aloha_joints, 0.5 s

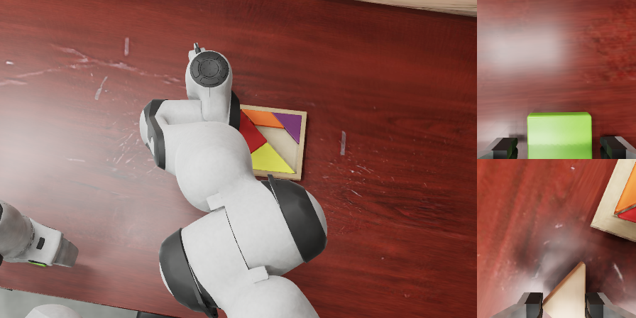R joints 41 53 -13 -95 24 159 121, 629 111 22, 22 11 -97, -87 -43 -24, 32. L joints 75 22 -20 -160 90 173 13, 235 387 19, -1 0 -100, -6 -100 0, 64. Camera 91 -64 1226, 33 6 -94, 19 -98 0
[1.302, 0.378, -0.352, -2.788, 1.578, 3.012, 0.235, 0.82, 0.714, 0.918, -0.228, -1.655, 0.416, 2.771, 2.118, 0.41]

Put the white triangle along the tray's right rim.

[1.302, 0.378, -0.352, -2.788, 1.578, 3.012, 0.235, 0.83, 0.641, 0.719, -0.200, -1.853, 0.370, 2.713, 1.773, 0.34]
